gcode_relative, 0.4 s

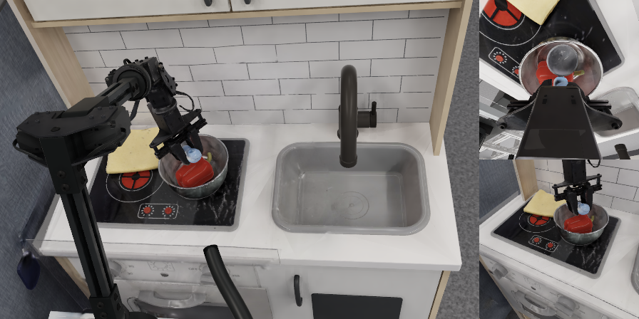R 341 5 138, -16 -21 -97, 78 -63 1, 22. Camera -195 -258 794, 61 20 -76, 15 -98 -15

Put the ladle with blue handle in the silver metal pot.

G91 G1 X1.1 Y0.1 Z0.9 A0.0 B0.0 C0.0 S6.2
